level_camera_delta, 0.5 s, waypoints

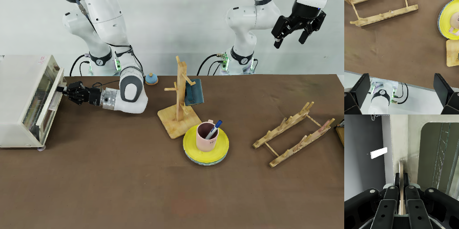R -442 721 647, -96 -28 0, -28 96 1, 7. L 379 490 639, 0 100 0, -96 0 -27, 87. Camera 892, 1 81 59, 100 -1 0

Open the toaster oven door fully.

R501501501499500497540 L500500500500500500499
